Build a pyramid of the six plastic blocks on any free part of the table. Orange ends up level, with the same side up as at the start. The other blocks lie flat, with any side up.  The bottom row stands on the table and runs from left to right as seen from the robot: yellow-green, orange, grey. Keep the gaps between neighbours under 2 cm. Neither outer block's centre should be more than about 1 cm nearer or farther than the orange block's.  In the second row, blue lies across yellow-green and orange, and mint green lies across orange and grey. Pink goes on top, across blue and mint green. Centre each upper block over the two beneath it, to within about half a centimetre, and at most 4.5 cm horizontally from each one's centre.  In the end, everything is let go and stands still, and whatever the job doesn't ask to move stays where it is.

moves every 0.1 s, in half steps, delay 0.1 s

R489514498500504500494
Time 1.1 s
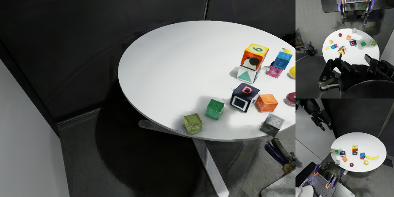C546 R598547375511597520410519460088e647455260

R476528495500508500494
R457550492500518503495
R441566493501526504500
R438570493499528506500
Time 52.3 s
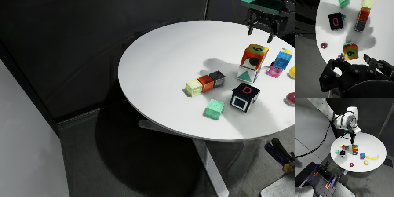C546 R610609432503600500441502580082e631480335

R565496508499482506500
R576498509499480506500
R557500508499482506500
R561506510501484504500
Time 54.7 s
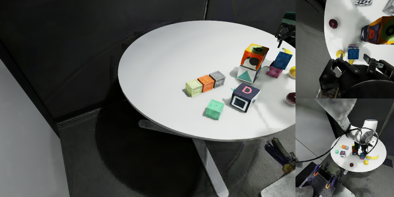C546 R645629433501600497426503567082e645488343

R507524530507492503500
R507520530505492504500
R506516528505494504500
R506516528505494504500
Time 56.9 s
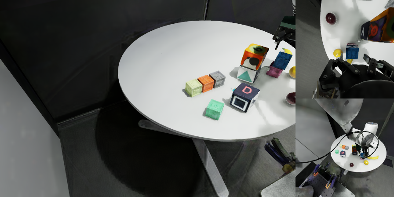C546 R646633437500600499423500564082e647493346

R502546503
R503542508
R504538509
R504534512
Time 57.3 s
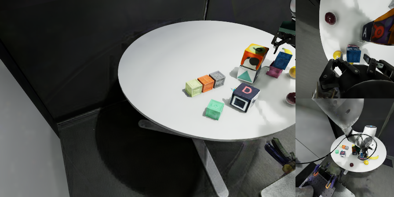C546 R645638435500600499423500564082e647495347

R505528514
R506528515
R506528515
R506528515
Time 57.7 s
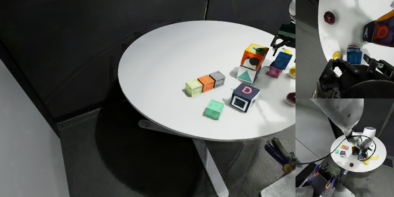C546 R645640435500600499423500564082e647497348

R506524515
R506520515
R506516515
R506514515
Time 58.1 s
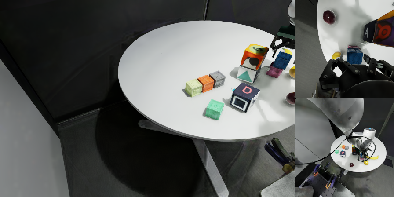C546 R645642436499600499423500564082e647498349

R507512513
R506510508
R504506505
hold
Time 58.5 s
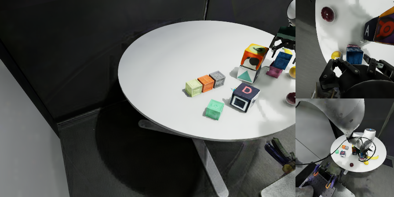C546 R646643437500600500423500564082e647500350

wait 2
R499498498
R498498497
R498498497
R498498497
R498498497
R498498497
R499498496
R499498496500500500460
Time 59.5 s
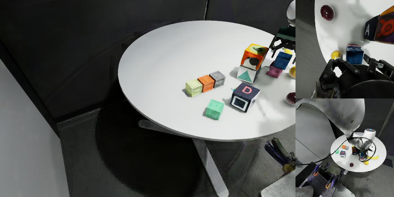C546 R646644438500600500423500564082e647500350

R499498496500500500460
R499498496500500500460
R499498496500500500460
R499498496500500500460
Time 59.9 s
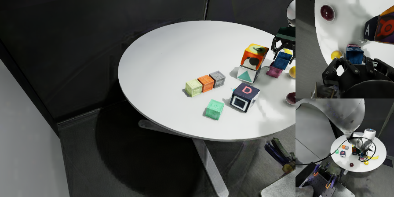C546 R646644438500600500423500564053e647500350

R500498497500500500460
R500498497500500500460
R500498497499500498460
R500498497499500498460
